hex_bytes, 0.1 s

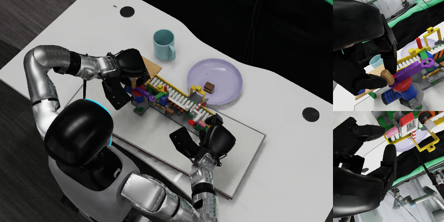R 121 1242 669, -25 66 71, 49 -54 68, 19, tips -9 71 130, -7 99 128, -48 45 62. L -98 1193 796, -4 98 20, -99 -2 -13, 13, tips 6 -79 129, 8 -95 128, -40 -46 63. Camera 1383, 0 86 50, 100 0 0

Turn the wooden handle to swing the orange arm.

800800800800800800C498008008008008008008008008008067FA7FB80780A800B75800800800800800800800800800
